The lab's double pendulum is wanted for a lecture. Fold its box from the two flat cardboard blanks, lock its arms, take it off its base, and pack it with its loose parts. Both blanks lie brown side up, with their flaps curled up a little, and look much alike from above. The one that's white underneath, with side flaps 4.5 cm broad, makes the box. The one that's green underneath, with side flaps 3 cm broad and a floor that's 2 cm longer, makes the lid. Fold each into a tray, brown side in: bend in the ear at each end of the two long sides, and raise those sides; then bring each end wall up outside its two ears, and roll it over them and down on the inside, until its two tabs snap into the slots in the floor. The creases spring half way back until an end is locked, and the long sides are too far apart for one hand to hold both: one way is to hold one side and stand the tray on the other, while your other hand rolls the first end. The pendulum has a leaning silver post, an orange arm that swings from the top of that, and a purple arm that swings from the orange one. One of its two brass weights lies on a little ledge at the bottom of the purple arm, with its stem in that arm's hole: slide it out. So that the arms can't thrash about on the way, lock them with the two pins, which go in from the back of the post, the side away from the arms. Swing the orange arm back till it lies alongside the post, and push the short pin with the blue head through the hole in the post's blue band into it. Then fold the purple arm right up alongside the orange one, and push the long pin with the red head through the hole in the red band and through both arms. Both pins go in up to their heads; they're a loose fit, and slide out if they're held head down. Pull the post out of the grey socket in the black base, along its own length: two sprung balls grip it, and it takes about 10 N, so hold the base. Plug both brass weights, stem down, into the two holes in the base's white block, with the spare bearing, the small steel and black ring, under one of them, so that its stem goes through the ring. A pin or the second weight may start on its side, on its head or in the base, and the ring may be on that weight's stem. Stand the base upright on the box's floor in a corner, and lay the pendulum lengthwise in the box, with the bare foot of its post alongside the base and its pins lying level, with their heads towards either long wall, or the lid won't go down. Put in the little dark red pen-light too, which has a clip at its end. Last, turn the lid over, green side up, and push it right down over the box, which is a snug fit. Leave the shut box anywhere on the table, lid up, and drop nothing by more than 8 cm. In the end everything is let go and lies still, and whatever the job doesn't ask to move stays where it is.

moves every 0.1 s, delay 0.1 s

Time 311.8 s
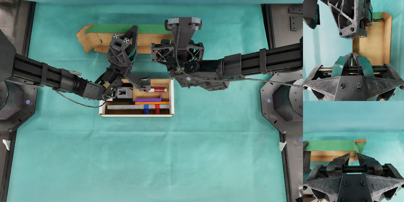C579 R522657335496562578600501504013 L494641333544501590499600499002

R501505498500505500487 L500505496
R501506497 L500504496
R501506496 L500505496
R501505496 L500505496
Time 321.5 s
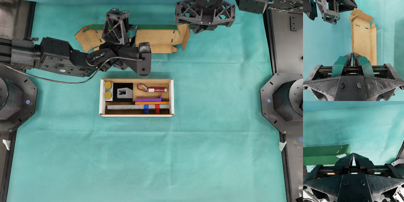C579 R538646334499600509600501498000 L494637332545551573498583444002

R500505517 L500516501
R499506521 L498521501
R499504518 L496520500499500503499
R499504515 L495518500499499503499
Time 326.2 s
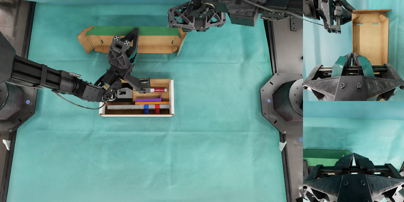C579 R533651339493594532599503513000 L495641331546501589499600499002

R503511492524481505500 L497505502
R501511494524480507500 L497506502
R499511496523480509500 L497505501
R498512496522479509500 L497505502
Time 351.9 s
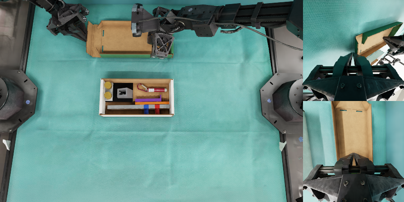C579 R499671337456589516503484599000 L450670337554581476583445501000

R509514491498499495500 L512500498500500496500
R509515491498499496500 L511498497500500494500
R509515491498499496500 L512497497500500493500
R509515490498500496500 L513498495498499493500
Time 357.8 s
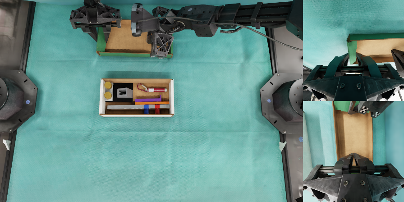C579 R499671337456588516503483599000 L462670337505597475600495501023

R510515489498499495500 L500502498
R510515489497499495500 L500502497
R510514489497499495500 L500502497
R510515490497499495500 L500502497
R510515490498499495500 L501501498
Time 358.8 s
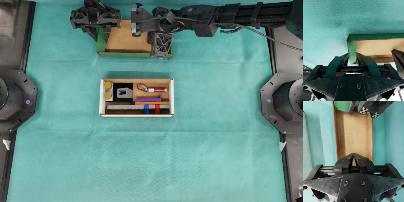C579 R499671337456588516503483599000 L462670337504597475600496501023

R510514490498499495500 L500501498
R510515489498499495500 L500501498
R511515490497499495500
R510514490497499495500
R510514491498499495500
R510515490498499495500
R511515490498499495500
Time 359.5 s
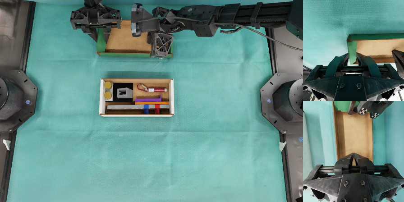C579 R499671337456588516503484599000 L462670336504597475600496501023

R510515490498499495500
R510514491498499495500
R510514490498499495500
R510514490497499495500 L503499502500501499520
R510514490497499495500 L507498504500502498520
R510514490498500495500 L507497504500502498517
R511515490498499495500 L506497505
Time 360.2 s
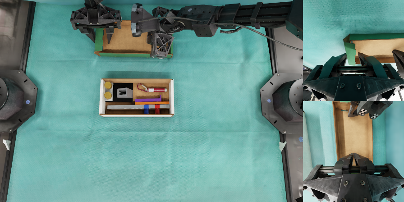C579 R499671337456588516503484599000 L462670336504596474600496500041

R510514490498499495500 L506495504501501491500
R509513491498499496500 L506493504501501484500
R509513491498499496500 L505491504501499479500
R510514490498499496500 L504489505502498478500
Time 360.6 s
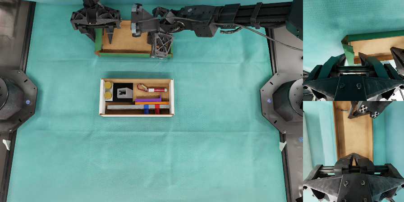C579 R499671337456588516503483599000 L463670336516595473598483498043

R510514490498499496500 L503489505502498477500
R510514490497499495500 L502489504501498477500
R510514491498499495500 L501489504501497478500
R510514490498499495500 L500490503501497478500
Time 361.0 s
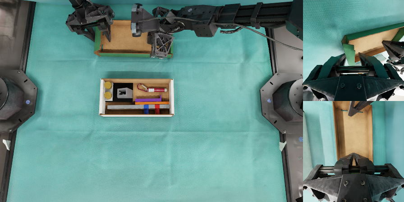C579 R499671337456588516503484599000 L463669336540588473591458498043

R510515490498499495500 L500490503501498478500
R510514490498499495500 L500491503500498478500
R510514490498499495500 L500491503500497478500
R510514491498499495500 L500490503500497478500
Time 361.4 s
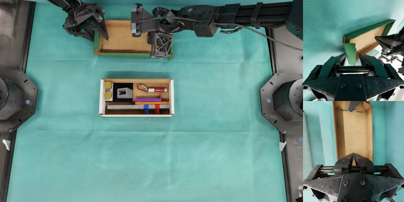C579 R499671337456588516503483599000 L462667337561575473577437497043

R510514490498499495500 L501492503500497485500
R510514490498499495500 L502495503499497492500
R510514489497499495500 L503497502499499497500
R509514490497499496500 L503498501
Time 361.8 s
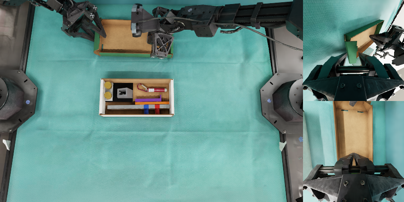C579 R499671337456589516503483599000 L462666337569568475570428499043

R510515490497499495500 L503497501
R510514490498500495500 L503497502
R509514490498500496500 L503497501
R510515490498499495500 L503497502
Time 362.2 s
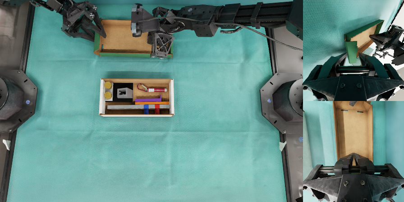C579 R499671337456589516503483599000 L462666337569567474570428500043

R510515490498499495500 L503498502
R510515491498499495500 L503498501
R509514490497499496500 L502498501
R509514491498499496500 L502498501
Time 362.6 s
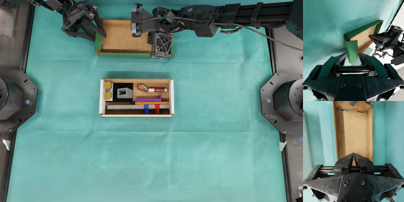C579 R499671337456589516503484599000 L462665337570567474569428500043

R509514490498500496500 L501500501
R509514490498499496500
R510515490498499495500
R510515490498499495500
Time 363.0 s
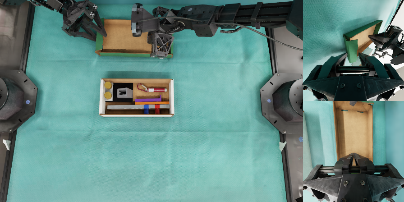C579 R499671337456589516503484599000 L463665338570567474569427500043

R509515489498499495500
R509514490498499496500 L503501499500500499500
R509514489498499496500 L506500499500501498500
R509514490498499496500 L506500499
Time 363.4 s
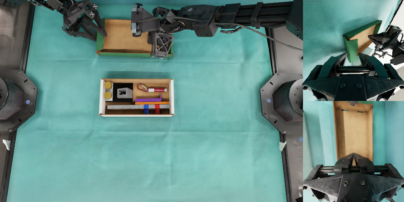C579 R499671337456589516503484599000 L463665338571566475568427499043

R509514490498499496500 L504501498
R509514490498499495500 L502501498
R509514489498499496500 L501501498
R510515490498499495500 L501502498
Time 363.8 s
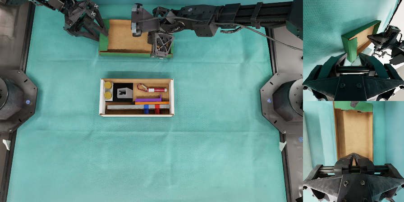C579 R499671337456589516503483599000 L464665338571565475568426499043

R509514490498499496500 L501501498
R509514489498499496500 L501501498
R509515490498499495500 L501501498
R509515489498499495500 L501501498
R509514490498499496500 L501501498
R509514490498499496500 L501501498
R509514490498499496500 L501501498
R510515490497499496500 L501502498
R509515489497499495500 L498505498500501501477
R509515489498499495500 L495507498500501502477
R509515490498499495500 L495507497499501502486
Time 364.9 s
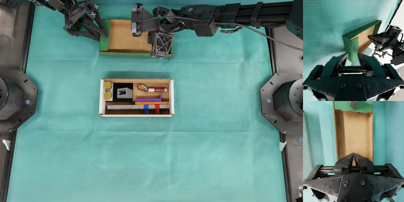C579 R499671337457589516503484599000 L463666338570566475568427498024

R509514490498499496500 L497505497499500508500
R509515489498499496500 L498506497499500515500
R509515489498499496500 L498506497501501520500
R509514489498499496500 L498506496502502521500
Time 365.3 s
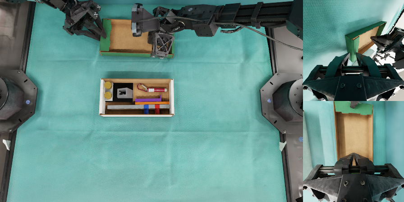C579 R499671337457589516503484599000 L463667338562574474577436501022

R508514490498499496500 L499505497502503521500
R509515489498499495500 L499505498502503521500
R509515489498499496500 L498505497502503522500
R509514490498499496500 L498506498502502521500
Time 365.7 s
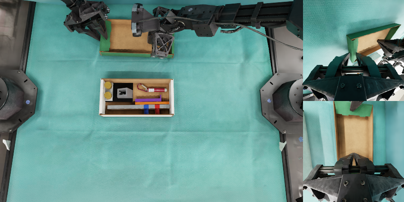C579 R499671337457589516503483599000 L463668338541587474590457500022

R509514490498499496500 L498506499501502521500
R508514489498499496500 L498507498501502522500
R508514490498499496500 L496508498501502522500
R509514489498499496500 L497507498501502522500
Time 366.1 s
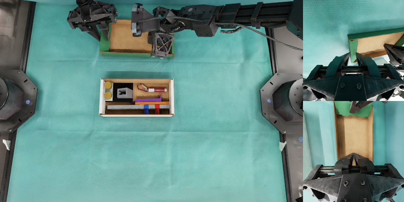C579 R499671337457589516503483599000 L463669338519595474598480499022

R509514490497499496500 L496506499501502515500
R509516489497499495500 L497505499501501508500
R508514489498499495500 L497504500501500503500
R509514489498499496500 L497504500
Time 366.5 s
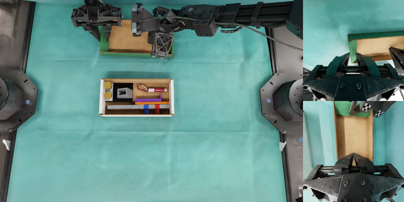C579 R499671337456589516503484599000 L463669338508596474600491497022

R509515489498499495500 L497504499
R509515489498499495500 L496504499
R508514490498499496500 L497503500
R509515489498499496500 L497503500
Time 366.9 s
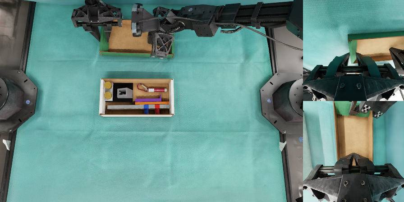C579 R499671337457589516503483599000 L463669337507596475600492497022

R509515489498499496500 L496503500
R508514490498499496500 L497503500
R509514490497499495500 L497502500
R508514489498499496500 L498501500
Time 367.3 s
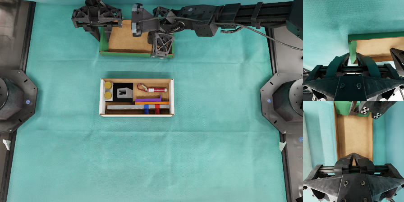C579 R499671337456589516503484599000 L463670337507597475600492498022

R509514489498499496500
R509515489498499495500 L498500500
R509514489498499495500
R508514489498499496500
R509514490498499496500
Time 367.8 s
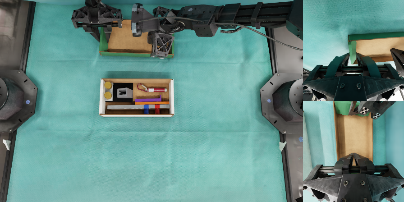C579 R499671337457589516503483599000 L463670337507597475600492498021

R508514490498499496500
R508514489497499496500
R509514490497499496500
R509515490498499496500
R509515489498499495500
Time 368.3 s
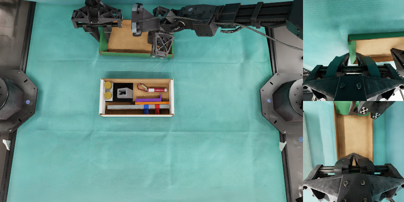C579 R499671337456589516503484599000 L463670337507596475600492498021

R509514489498499495500
R509515490498499495500
R509515489498499495500
R510515489498499495500 L497500500500500502479
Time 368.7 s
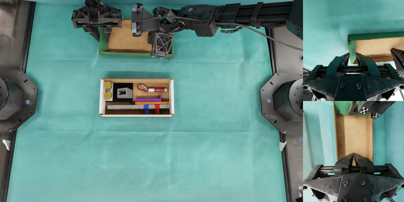C579 R499671337456589516503484599000 L463670337507596475600493498021

R509515489498499495500 L495500500500500504479
R509515490498499496500 L498499501500500503490
R509514490498499496500 L501499501500500501493
R509514490497499496500 L501499502500500500493
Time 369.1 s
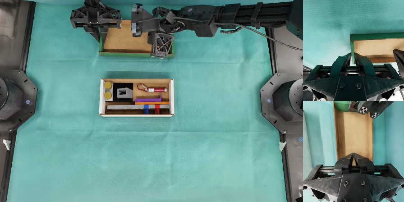C579 R499671337456588516503483599000 L461670337503597474600496498008

R509514490497499495500 L502499502501500500493
R509514490498499495500 L501499502
R510515490498499495500 L502499502
R510516489498499495500
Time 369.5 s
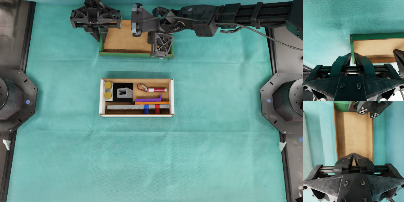C579 R499671337456588516503484599000 L461670337503597474600496498008

R510515489498499495500 L501500502
R510514490498499495500 L501500502
R509514490498499495500
R509514490498499495500 L502499501
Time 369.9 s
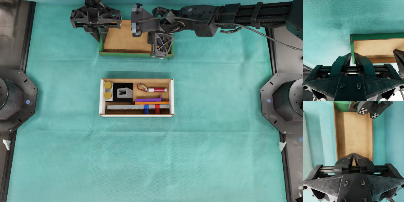C579 R499671337456588516503483599000 L461670337503597474600497498008

R510515489497499495500
R514494490497499495540
R518473490498499495540
R527463491505500501540
R530457493513500509526
R533464494517498518512
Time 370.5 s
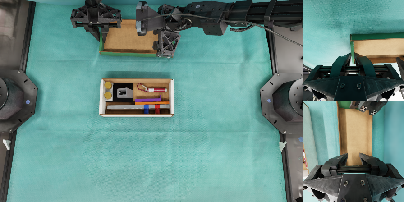C579 R507663336457588520504479598051 L461670337503597475600497498008

R531472491519494523500
R532477491514493526500
R533479492509492527500
R536480493502491528500
